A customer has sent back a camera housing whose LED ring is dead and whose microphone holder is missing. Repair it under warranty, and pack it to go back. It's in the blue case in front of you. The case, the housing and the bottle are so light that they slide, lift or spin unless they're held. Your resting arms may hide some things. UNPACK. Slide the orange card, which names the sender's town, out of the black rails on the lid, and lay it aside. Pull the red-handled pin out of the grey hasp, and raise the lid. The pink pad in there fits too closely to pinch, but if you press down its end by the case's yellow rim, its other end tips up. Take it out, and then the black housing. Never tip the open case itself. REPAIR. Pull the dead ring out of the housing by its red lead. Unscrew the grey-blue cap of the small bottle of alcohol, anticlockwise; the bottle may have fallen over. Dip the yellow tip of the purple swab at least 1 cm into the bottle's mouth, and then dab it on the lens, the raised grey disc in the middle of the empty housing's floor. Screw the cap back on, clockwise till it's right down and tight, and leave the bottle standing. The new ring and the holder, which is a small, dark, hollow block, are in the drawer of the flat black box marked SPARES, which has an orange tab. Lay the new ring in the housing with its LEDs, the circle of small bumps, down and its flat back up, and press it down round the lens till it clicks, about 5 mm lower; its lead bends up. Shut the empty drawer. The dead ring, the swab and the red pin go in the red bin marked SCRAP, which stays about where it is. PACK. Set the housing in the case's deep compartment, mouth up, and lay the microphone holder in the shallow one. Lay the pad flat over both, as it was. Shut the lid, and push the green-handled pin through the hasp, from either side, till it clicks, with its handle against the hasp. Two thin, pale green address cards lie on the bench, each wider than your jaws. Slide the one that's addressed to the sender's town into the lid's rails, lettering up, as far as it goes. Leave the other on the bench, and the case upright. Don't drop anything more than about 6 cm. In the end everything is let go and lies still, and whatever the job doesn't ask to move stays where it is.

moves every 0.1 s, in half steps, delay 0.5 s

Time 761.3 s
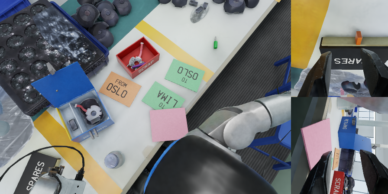C573 R543654268403518485482402497034e590598278 L429655233468594509472499404034e458587192

R504536499
R504534499
R504534499
R503528500
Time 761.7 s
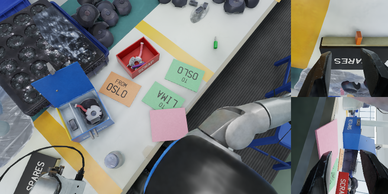C573 R543660268403518485482402498034e590604276 L429655233468594509472499404034e458587192

R492520499
R480512496
R471510496
R466510494
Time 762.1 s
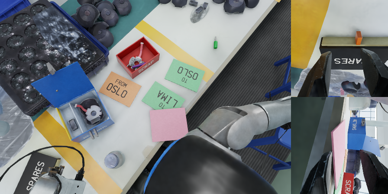C573 R542666268403518485482402498034e589609275 L429655233468594509472499404034e458587192

R466510494
R471508496
R480492498503498500479
R489478499501498502479
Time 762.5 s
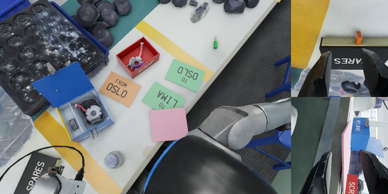C573 R541668267403519485481402498034e589612274 L429655233468594509472499404034e458587192

R493468501501498502489
R491466505
R491476505
R492484506
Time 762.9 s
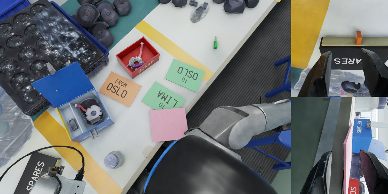C573 R536670266403519485481402498030e588614274 L429655233468594509472499404034e458587192

R494492508
R496496508504502502486
R495498507504502502486
R497498505
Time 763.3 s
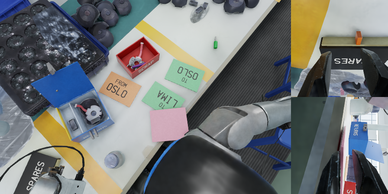C573 R535665265404520482480402498014e589610275 L429655233468594509472499404034e458587192

R498498504
R497500505
R498500504
R500488503
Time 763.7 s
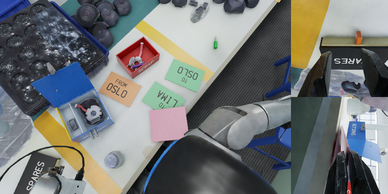C573 R535663265403519483481402498003e589609276 L429655233468594509472499404034e458587192

R498476501
R498468501
R497466503
R497464503
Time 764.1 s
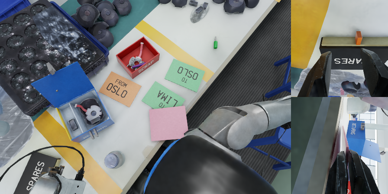C573 R535663265403519483481402497003e590608275 L429655233468594509472499404034e458587192

R494464502
R494468502
R494480502
R497492503
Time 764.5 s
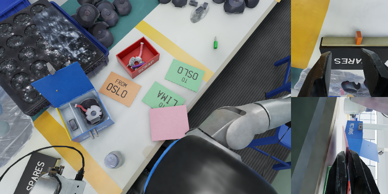C573 R535660265403519483481402497003e590605276 L429655233468594509472499404034e458587192

hold
hold
hold
R491498505498500501498e498502504
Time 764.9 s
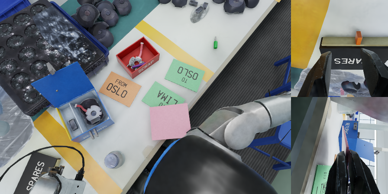C573 R535654265403519483481402497003e590599278 L429655233468594509472499404034e458587192

R469494516494498505498e495512512
R438486526488496513498e488524526
R411470531484492521498e480534535
R397450524479484525498e475536542
R396428510476476528498e471534543
